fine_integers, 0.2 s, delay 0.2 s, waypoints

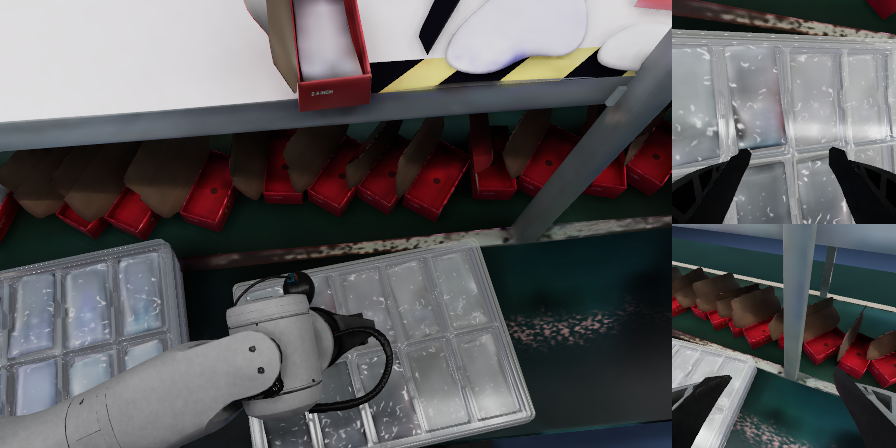R 251 -402 353, 74 33 -59, 38 -92 -3, 82. L 260 26 148, 25 -21 -95, 6 -97 23, 62. Camera 109 30 877, 40 -3 -92, -9 -100 0
25109,-40176,35288,-25842,-4916,-13047,8220,25986,2583,14807,28965,1283,3519,6241

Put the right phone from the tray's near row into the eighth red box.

25109,-40176,35288,-25842,-4916,-13047,8220,19661,-5145,11328,31156,2820,2553,6124
